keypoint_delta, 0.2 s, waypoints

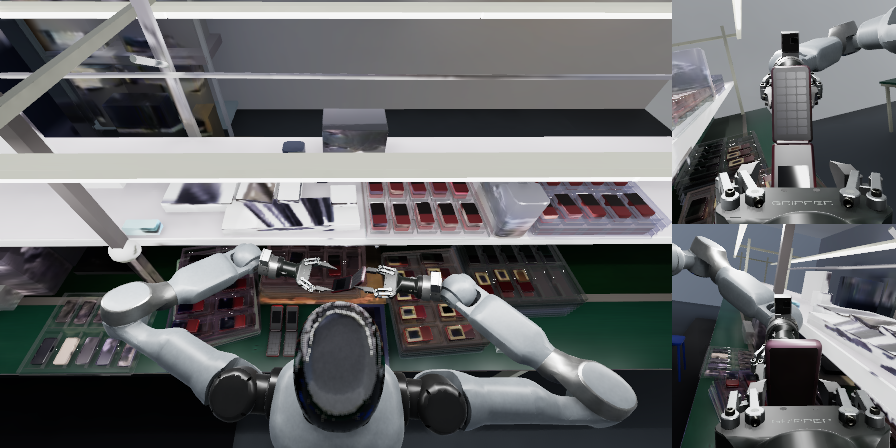R 77 840 465, -96 15 23, 21 -17 96, 53. L -6 888 490, 98 13 -17, -19 18 -96, 73. Camera 1282, 0 77 63, 100 0 0

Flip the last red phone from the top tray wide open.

R492492493506506520501510488 L500497499496510495501506502
